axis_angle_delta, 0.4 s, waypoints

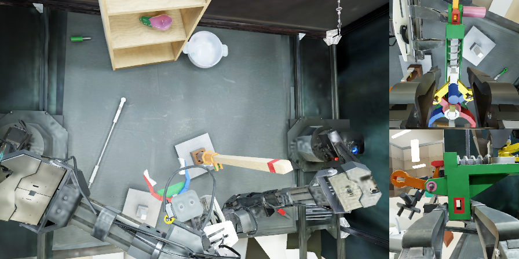R -242 47 196, -27 84 46, 95 31 1, 26. L -201 67 277, 0 0 -100, -35 94 0, 36. Camera -4 200 850, 6 -26 -96, -1 -97 26

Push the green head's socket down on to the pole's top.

right gripper: 1.4
left position: -0.4 0.4 7.8; rotation: -0.76 0.16 -0.63 23.9; gripper: 3.7
